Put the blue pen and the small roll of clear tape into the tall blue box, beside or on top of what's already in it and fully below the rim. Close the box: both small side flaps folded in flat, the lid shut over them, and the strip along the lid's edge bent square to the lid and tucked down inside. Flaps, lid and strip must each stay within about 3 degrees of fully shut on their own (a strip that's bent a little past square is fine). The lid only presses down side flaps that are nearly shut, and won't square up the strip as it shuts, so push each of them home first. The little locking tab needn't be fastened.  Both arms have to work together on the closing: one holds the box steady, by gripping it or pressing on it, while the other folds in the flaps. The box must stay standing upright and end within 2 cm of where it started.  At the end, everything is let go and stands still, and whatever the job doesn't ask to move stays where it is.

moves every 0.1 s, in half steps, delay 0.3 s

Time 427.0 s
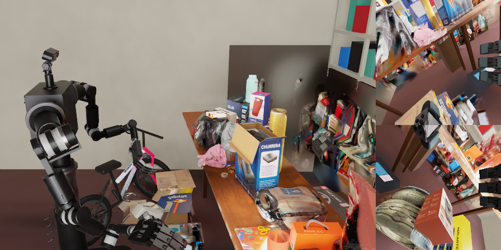C520 R478752558559577525468494595114e370713549 L434761782584531545545506411114e342712781 E500524

Re502500500 L501498494e500500498
Re502500500 L503498494e500500498
Re502500498 Le502500498
hold
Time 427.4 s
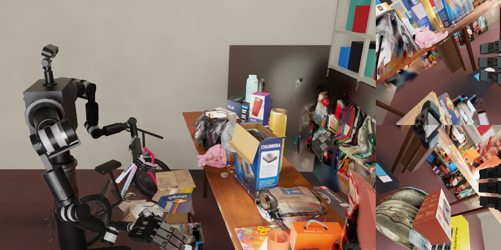C520 R478749558559577524468495595114e370709549 L434758782584531545545506411114e342709781 E500524

hold
hold
hold
L500500498502502500500e500500500
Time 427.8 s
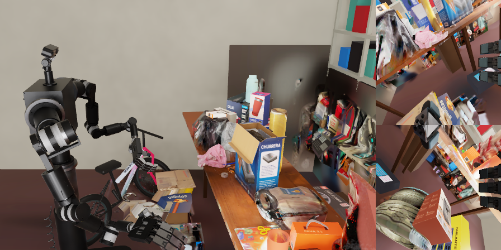C520 R478749558559577525468494595114e370709549 L434758782584531545545506411114e342709781 E500524

L503502490506508499500e502498500
L505506479511516496500e504498499
L507510467517524494500e505498497
L508512457521532495500e508498497
L511510449525540492500e512496498
L510510443532546489500e510496497
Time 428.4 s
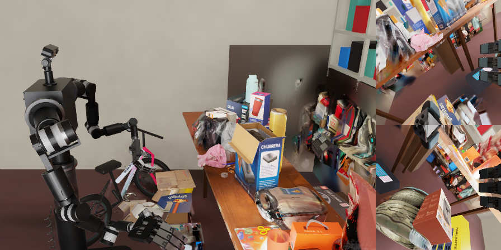C520 R478749558559577525468494595114e370709549 L435760777589526537535512407114e342709780 E500524

L507510438534552487500e510496499
L506510434537558485500e512496500
L503508428539566481500e514494500
L499506427541572480500e514494502
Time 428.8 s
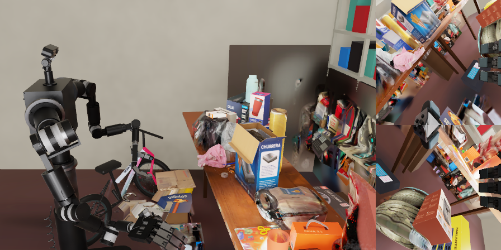C520 R478749558559577525468494595114e370709549 L437762765599513508504531405114e344708780 E500524

L494504428544576478500e516494502
L490500430546580476500e516492504
L486498433548584477500e517492507
L483496439548586475500e517490507
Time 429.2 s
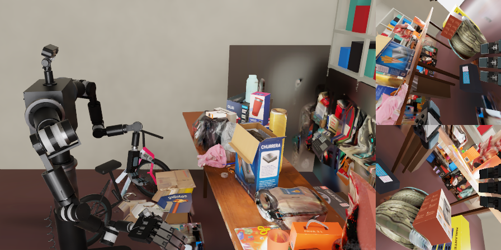C520 R478749558559577525468494595114e370709549 L436764749591503458464559428114e347707780 E500524

L478494446548586475500e515490510
L474490454552588475500e516490512
L477486464552586473500e516488512
L478482471552584473500e516488514
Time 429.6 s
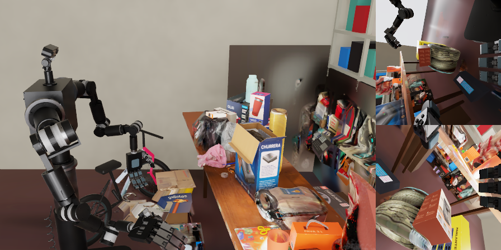C520 R478749558559577525468494595114e370709549 L432764735548514413447584484114e350705782 E500524

L479478479552580475500e518488515
L482472485554578474500e518486517
L485466490553574471500e515486518
L489460494551570471500e515486520
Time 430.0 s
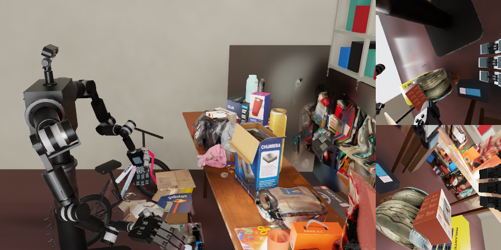C520 R478749558559577525468494595114e370709549 L426760728494546412474585546114e354703785 E500524

L490456497551564471500e517486519
L492452499548558473500e518486517
L494448499542550474500e516486516
L496448499540544474500e516486516
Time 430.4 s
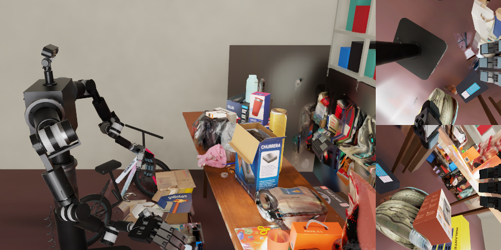C520 R478749558559577525468494595114e370709549 L423753726467579448523560577114e357700789 E500524

L496448497536540473500e516486514
L494450497532534476500e512488516
L494452497528528478500e510490514
L494458497521524481500e510490512
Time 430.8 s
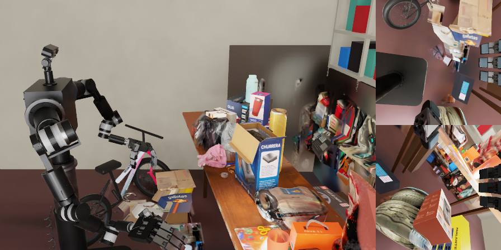C520 R478749558559577525468494595114e370709549 L421742726472595487559528576114e360698792 E500524

L496466497516518486500e508492511
L498476498512512490500e505494507
L498486500507508493500e503496505
L498492500e502498502
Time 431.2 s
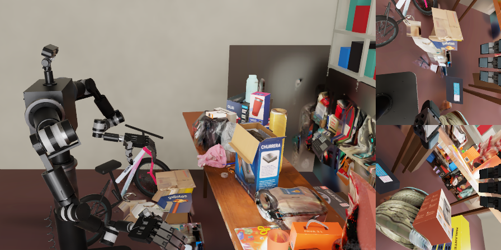C520 R478749558559577525468494595114e370709549 L420734726485599507574506567114e362696794 E500524

hold
hold
hold
hold
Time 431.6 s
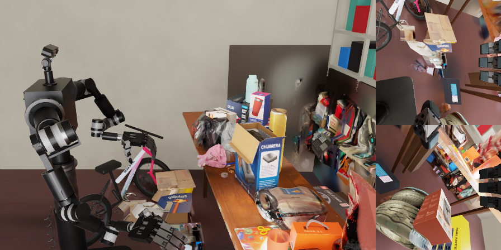C520 R478749558559577525468494595114e370709549 L420732726488599511576502565114e363695795 E500524

R502500500e500500500
R507498495502496498500e499498492
R514492488504494499500e499496480
R521488481505490497500e498496469
R526482477507486495500e498492461
R533474470507484495500e497490449
R537466469509482495500e498486443
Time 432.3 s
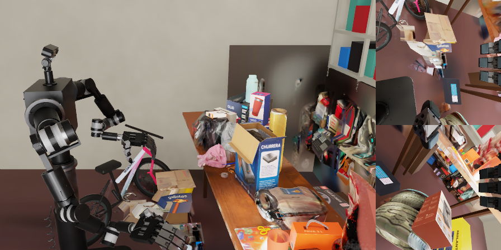C520 R481747557559575530463492593114e370709545 L420732726488599511576502565114e363695795 E500524

R539454467509478493500e498482433
R541442466507474493500e499476427
R541432470505470493500e499470423
R538420473505468493500e500462419
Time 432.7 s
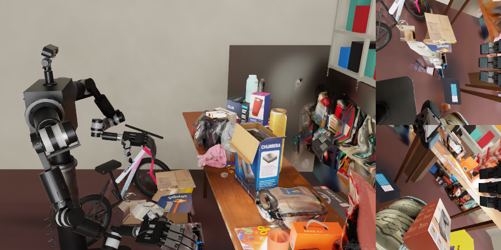C520 R489740551557569544450487586114e370706533 L420732726488599511576502565114e363695795 E500524

R536408477503466494500e502454415
R532398487498462498500e505446412
R525392498494460499500e507438414
R517388511492458501500e510430417
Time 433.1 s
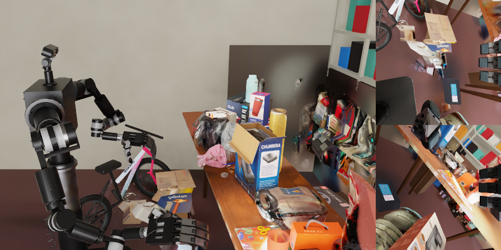C520 R497723545548564560430487570114e371698517 L420732726488599511576502565114e363695795 E500524

R509388522487458504500e516422419
R501392533483460508500e519412424
R492400543478462511500e524406431
R484406552474462514500e529400440
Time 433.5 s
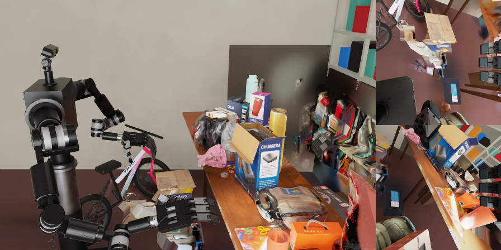C520 R501699548528567569412489546114e373684500 L420732726488599511576502565114e363695795 E500524

R479416558469466516500e534396448
R475430561465472515500e538392459
R470438566465476515500e543390470
R468446568464480513500e547392481
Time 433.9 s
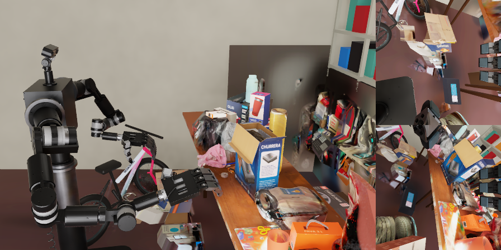C520 R498678559502579561404485523114e379664487 L420732726488599511576502565114e363695795 E500525

R468450568464484509500e550394493
R468454568467490507500e550396503
R473464563464494501500e553402514
R470464568468494497500e553406524
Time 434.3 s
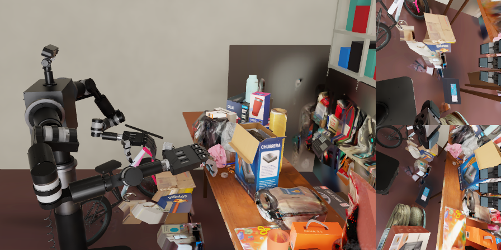C520 R491666574485590540403479511114e388642482 L420732725488599511577502564114e363696795 E500525

R470464568475496494500e552416530
R470464570477496491500e553422538
R470464570481496489500e551430542
R465464574488496488500e550438546
